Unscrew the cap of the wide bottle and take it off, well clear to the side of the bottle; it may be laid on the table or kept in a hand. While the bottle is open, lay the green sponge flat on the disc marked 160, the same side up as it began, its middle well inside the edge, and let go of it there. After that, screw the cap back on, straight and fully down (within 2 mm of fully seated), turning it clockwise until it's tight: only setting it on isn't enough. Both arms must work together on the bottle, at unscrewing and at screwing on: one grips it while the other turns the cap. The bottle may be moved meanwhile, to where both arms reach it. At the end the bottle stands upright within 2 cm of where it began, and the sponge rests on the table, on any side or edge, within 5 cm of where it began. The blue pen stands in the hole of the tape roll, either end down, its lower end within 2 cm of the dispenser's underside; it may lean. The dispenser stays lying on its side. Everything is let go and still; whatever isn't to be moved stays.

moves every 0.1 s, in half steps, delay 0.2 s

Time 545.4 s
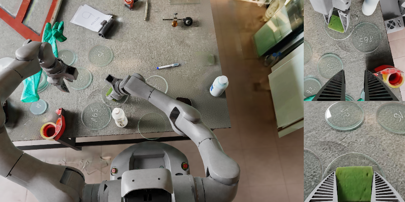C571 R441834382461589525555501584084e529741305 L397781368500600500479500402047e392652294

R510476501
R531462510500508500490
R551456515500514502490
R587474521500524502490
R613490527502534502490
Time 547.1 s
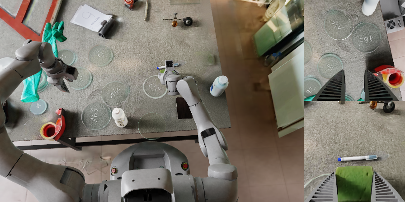C571 R525826408498583555600497508084e553759290 L397781368500600500479500402047e392652294

R618498533494544506490
R618496535496542506490
R620494537496542506490e481458553
R624494537496544506490e480446563
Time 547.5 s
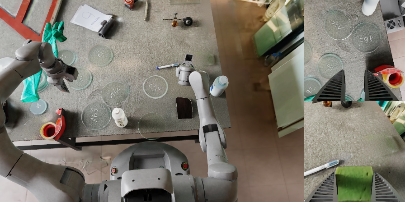C571 R555827414515586548596498473084e551754297 L397781368500600500479500402047e392652294

R594502534496536508490
R596504536498534506490
R582514529500524504490
R561524524500516502490
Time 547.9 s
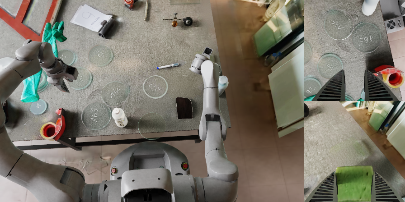C571 R577828419524589540586499450084e550745307 L397781368500600500479500402047e392652294

R537528514500508500490e500464528
R519520511
R496514508
R496506506
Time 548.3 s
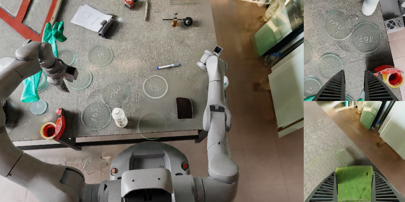C571 R588834422527589537581499442084e552737314 L397781368500600500479500402047e392652294

R498500506502500502526
R498500504502500502526
R500498502500500500523
R500500500500500500505
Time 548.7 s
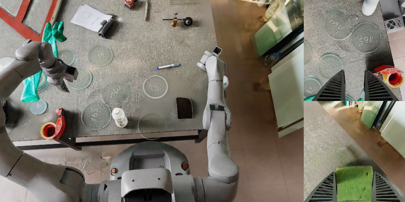C571 R588835422526589537581500442095e552736315 L397781368500600500479500402047e392652294

hold
hold
hold
hold
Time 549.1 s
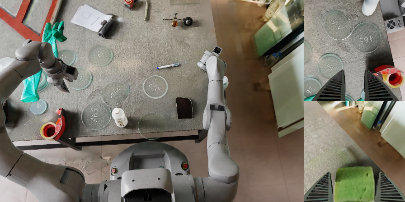C571 R588835423526589537581501442108e552736314 L397781368500600500479500402047e392652294

R498488498
R496474496
R473458490502494500496
R453446487504488500500
R417462483506472498485
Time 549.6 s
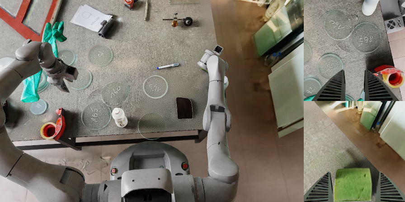C571 R588831422527588538581500442108e552739312 L397781368500600500479500402047e392652294

R389478481510460495487e464564434
R365496476510452495478e468564426
R351506473508448498484
R357510471502446500475
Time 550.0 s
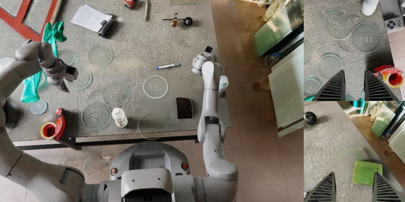C571 R571822421520585549592500461086e549749303 L397781368500600500479500402047e392652294

R369512474496446500483
R379508481490450499478
R393500486488454499486
R424494495492468500488
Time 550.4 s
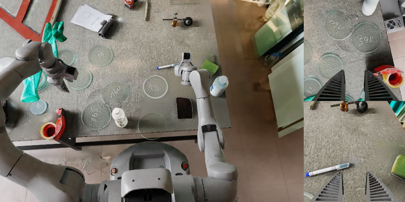C571 R540825415500585553600500500051e550755295 L397781368500600500479500402047e392652294

R456492501496482500495
R478494503498492500500e519486517
R494496502e519492511
R513492511
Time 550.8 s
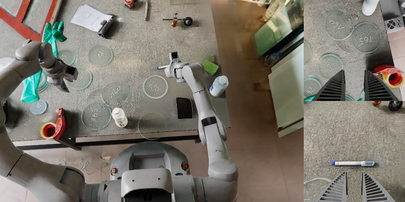C571 R525825413489588547598501521036e551751300 L397781368500600500479500402047e392652294

R502494506
R498496504
R496496502
hold
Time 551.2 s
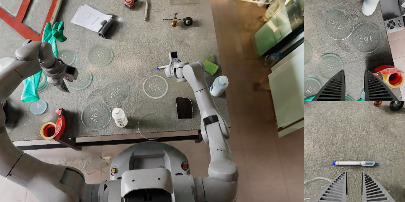C571 R526825413490588547598500521036e554751301 L397781368500600500479500402047e392652294

hold
R495502516
R492508530
R493514554
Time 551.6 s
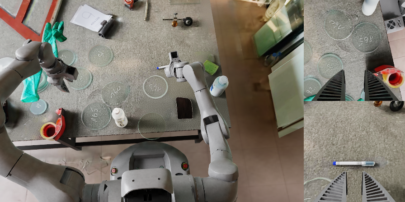C571 R525825414489588547598501521036e553750302 L397781368500600500479500402047e392652294

R488518573
R488518569
R491516558
R494518532
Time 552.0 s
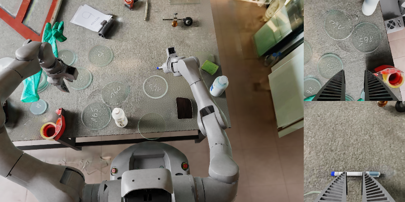C571 R522830423489588546598501521036e550743309 L397781368500600500479500402047e392652294

R497516516502502500500
R500514504e500502500
R500510500e504504498
R508502498
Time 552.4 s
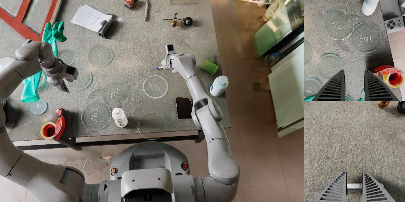C571 R520835428489588547598501521036e545737313 L397781368500600500479500402047e392652294

R507502488496500500500
R508506470488500499500
R510502463486500497500
R504500468488500497500
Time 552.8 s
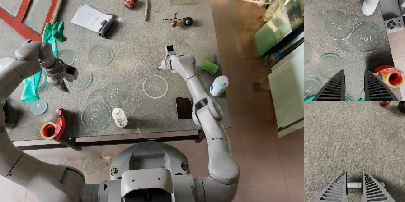C571 R522835428490588546598501520036e545737313 L397781368500600500479500402047e392652294

R502500472490500497500
R499488484494498498500
R496478496498494500500
R494470498499470488500
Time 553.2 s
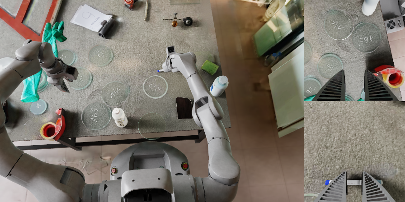C571 R523834422492592539598500521036e545735315 L397781368500600500479500402047e392652294

R493468490497446476500
R494462492498424468495
R496464492498410464495
R494462496500404466495
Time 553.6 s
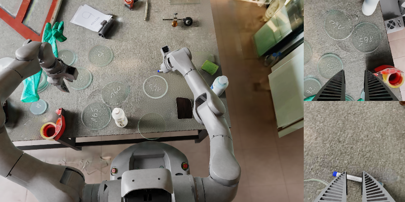C571 R520831419492594534587490548034e548732317 L397781368500600500479500402047e392652294

R488458499502402468500
R486460497500404470495
R482460495500404474500
R484466499499426482500
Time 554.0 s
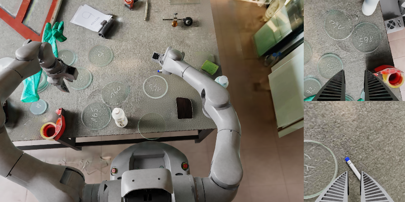C571 R518828414494596526530476592027e559725321 L397781368500600500479500402047e392652294

R490476501499450488500
R496486504500476494500
R496492504502494498500
hold
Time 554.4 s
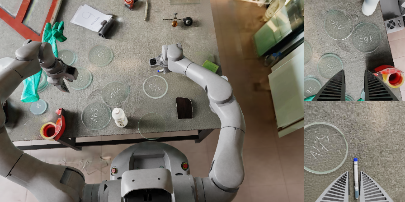C571 R516823413495597522483477596025e563718323 L397781368500600500479500402047e392652294

R506500504
R508500504
R508500504
R506500502
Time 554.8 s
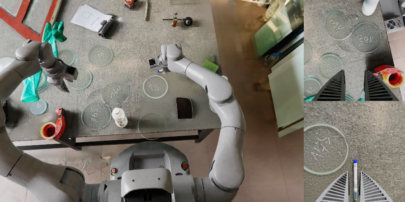C571 R515822413494597522481477595025e564717324 L397781368500600500479500402047e392652294

hold
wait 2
R502522506
R505544510
R496552506
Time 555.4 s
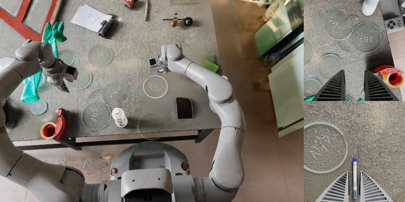C571 R516823414495597523481476595025e563718323 L397781368500600500479500402047e392652294

R490548503
R486536501
R486528499
R488520501500496502495
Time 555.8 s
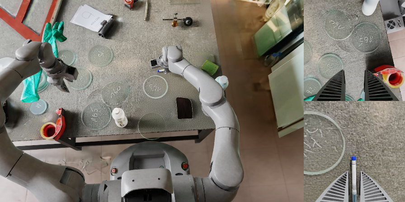C571 R518832416496597523482476595025e556723322 L397781368500600500479500402047e392652294

R488514499500496502495
R488510499
R488506499
R488506497
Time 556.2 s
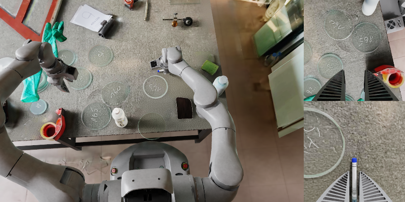C571 R517835417495597524480476595020e552726321 L397781368500600500479500402047e392652294

R490506495
R490504495
R490504495
R490502495
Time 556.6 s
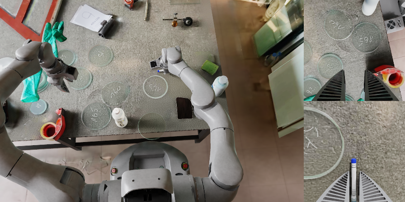C571 R517835417495597524480476595020e550727320 L397781368500600500479500402047e392652294

R492502496
R492502496
R494502496
R496500498
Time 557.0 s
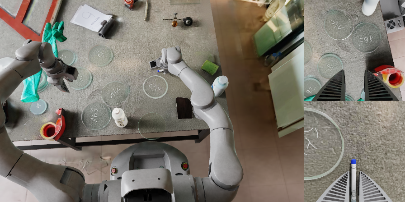C571 R517836417495597524480476595020e550727320 L397781368500600500479500402047e392652294

R496500498
hold
hold
hold
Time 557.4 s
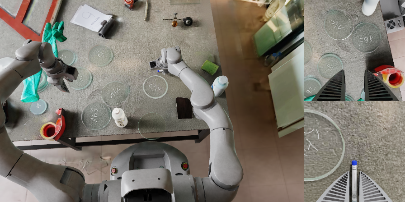C571 R516836417495597523480476595020e550727320 L397781368500600500479500402047e392652294

hold
R502500500500502500495
R502500500500502500495
R502500500500500500495
R502500502500500500495
R502500502500500500495
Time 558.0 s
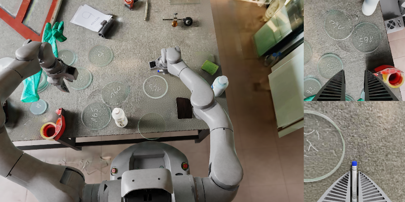C571 R516836417495597523480476595014e550727320 L397781368500600500479500402047e392652294

R496500498500500500495
R496500498500500500495
R500500500500500500495
R500500500500500500508
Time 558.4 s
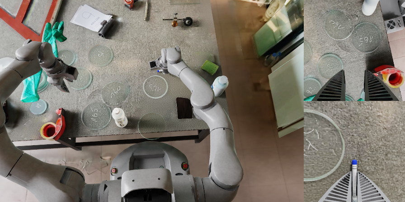C571 R516836417495597524480476595010e550727320 L397781368500600500479500402047e392652294

hold
hold
hold
hold
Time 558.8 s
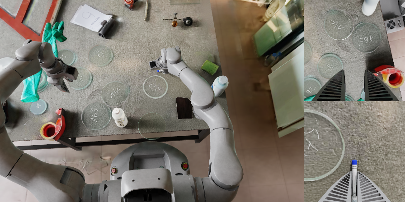C571 R516836417495597524480476595010e551727320 L397781368500600500479500402047e392652294

hold
R500490498
R500480494
R505460490502496500500
R505444488506490498500
R495442484514470497500 L516502505500504500500
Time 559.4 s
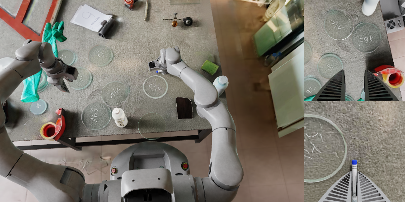C571 R514833414494597523478476595010e557723321 L397781368500600500479500402047e393652294

R483446481522452497500 L530502508500508500500e521492515
R471454474528436498500 L565506516500516500500e536492528
R464462472532426496500 L593504524500524500500
R458464467534424498500e580478471 L615510525498530500500
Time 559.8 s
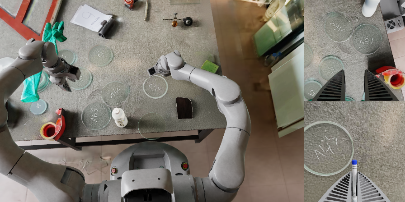C571 R510824409489594531454467582010e573716321 L401781370500600501476501403047e395651297

R454464467536424498500e570484468 L621514523498530500500
R458474457534424496500 L623516527498530500496
R456472457532424496500 L623516527498532500500
R456468461534424498500 L623522525498532502500
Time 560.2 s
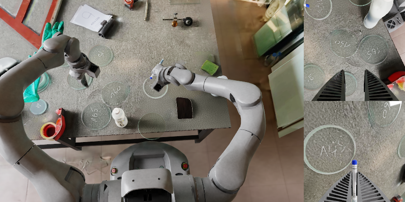C571 R500818402470585543418454534010e589711316 L424782376500600501457501410046e406651305

R456470461534424498500 L621524523498532502500
R456472457536426496500 L621526523498532502500
R458472459538426498500e513500491 L621528525500532502500
R460476462534432500500e508508492 L613528523500530502500
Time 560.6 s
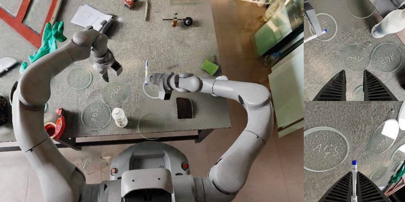C571 R490813392447575540415455472010e595707314 L450784383500600501438501422043e422656313

R470488464530440502500 L603526520498528502500
R478492473522458501500 L573520514498520500500
R485492485514474501500 L550518507498512500500
R492494494508488502500 L522510501498506502500
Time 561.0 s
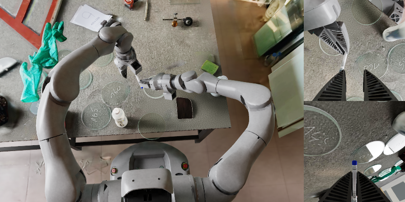C571 R481808384430566527442468425009e596707313 L473788389500600501423501437043e439665319

R500496504 L508506498
hold
hold
hold
